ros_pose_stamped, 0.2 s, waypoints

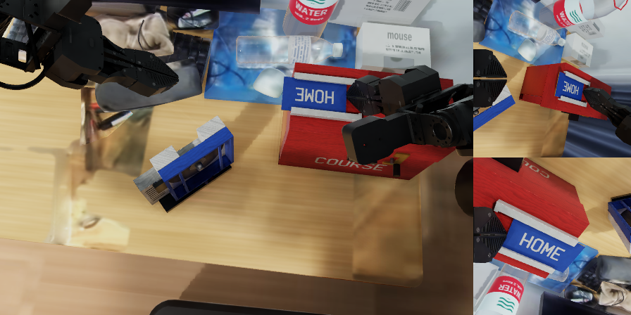R 505 -116 213, 48 27 -83, 73 40 56, 0. L 464 190 273, 18 -68 -71, -97 -26 0, 2. Camera 155 49 835, 33 4 -94, 11 -99 0
right_pose: {position: {x: 0.5048, y: -0.1159, z: 0.2129}, orientation: {x: 0.486, y: 0.824, z: 0.252, w: 0.145}}
right_gripper: {position: 0.0000}
left_pose: {position: {x: 0.4638, y: 0.1902, z: 0.2726}, orientation: {x: 0.732, y: -0.563, z: 0.304, w: 0.233}}
left_gripper: {position: 0.0020}

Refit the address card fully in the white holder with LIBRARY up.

right_pose: {position: {x: 0.5055, y: -0.0607, z: 0.2120}, orientation: {x: 0.487, y: 0.825, z: 0.247, w: 0.144}}
right_gripper: {position: 0.0010}
left_pose: {position: {x: 0.4641, y: 0.1895, z: 0.2725}, orientation: {x: 0.733, y: -0.562, z: 0.304, w: 0.233}}
left_gripper: {position: 0.0015}
